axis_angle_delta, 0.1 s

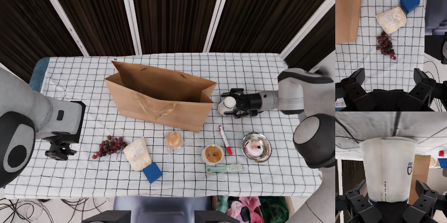R 558 -292 65, -2 98 -18, -100 -1 0, 84. L 337 244 322, 2 0 -100, -100 2 -2, 85. Camera 203 -24 842, 38 0 -93, 0 -100 0

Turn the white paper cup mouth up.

right position: 0.0 0.2 0.1; rotation: -0.97 -0.19 -0.16 0.2; gripper: 8.5
